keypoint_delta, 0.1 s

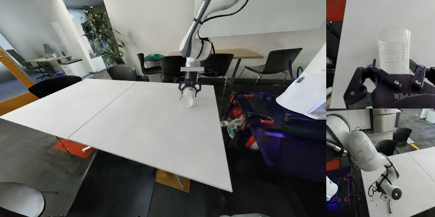R 147 366 583, -17 82 -54, -94 3 34, 88. Camera 404, -5 61 79, 100 8 0

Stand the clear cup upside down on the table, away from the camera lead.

R497501504493500497493494498
